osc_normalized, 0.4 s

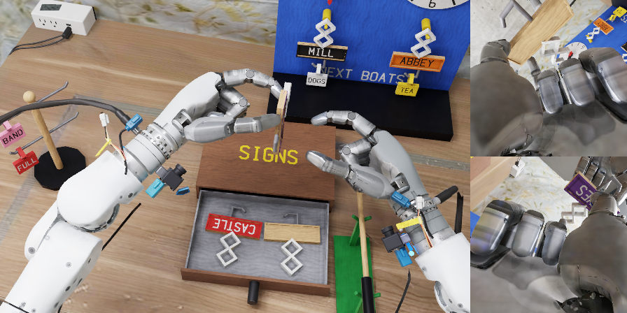R 535 -33 272, 0 100 0, -100 0 1, 50, tips -48 -131 235, -45 -194 236, -15 -140 134, 6 -140 130, 26 -146 123. L 534 28 333, -1 -100 1, 100 -1 -1, 30, tips -42 151 225, -43 193 226, -16 156 126, 5 157 121, 24 162 112. Camera 36 -18 883, 59 12 -80, 20 -98 0

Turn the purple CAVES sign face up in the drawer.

[-0.001, 0.002, 0.000, 0.004, 0.003, 0.000, -0.04, 0.000, 0.000, 0.000, 0.000, 0.000, 0.000, 0.000, 0.000, 0.000, 0.000, 0.000, 0.000, 0.000, 0.000, 0.000, 0.001, 0.000, -0.003, 0.000, 0.000, 0.000, 0.62, 0.000, 0.000, 0.000, 0.000, 0.000, 0.000, 0.000, 0.000, 0.000, 0.000, 0.000, 0.000, 0.000, 0.000, 0.000]
